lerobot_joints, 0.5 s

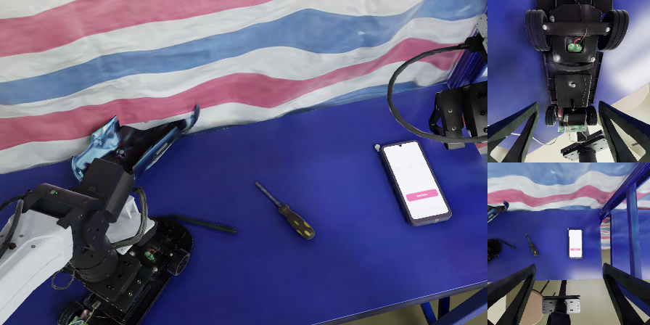R joints -14 76 98 -83 -6 -11, 273 -357 308, 48 0 -88, -1 -100 0, 98. L joints -32 97 68 -62 0 12, 249 159 72, -1 1 -100, -69 -72 0, 87. Camera -22 10 833, 49 -11 -86, -23 -97 0
{"right_j1.pos": -13.6, "right_j2.pos": 76.3, "right_j3.pos": 98.1, "right_j4.pos": -83.5, "right_j5.pos": -6.1, "right_j6.pos": -11.3, "right_grip.pos": 100, "left_j1.pos": -31.7, "left_j2.pos": 96.7, "left_j3.pos": 68.0, "left_j4.pos": -61.9, "left_j5.pos": -0.3, "left_j6.pos": 12.3, "left_grip.pos": 89}

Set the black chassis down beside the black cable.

{"right_j1.pos": -13.6, "right_j2.pos": 76.3, "right_j3.pos": 98.1, "right_j4.pos": -83.5, "right_j5.pos": -6.1, "right_j6.pos": -11.3, "right_grip.pos": 100, "left_j1.pos": -32.7, "left_j2.pos": 97.3, "left_j3.pos": 68.0, "left_j4.pos": -61.2, "left_j5.pos": -0.3, "left_j6.pos": 13.3, "left_grip.pos": 88}
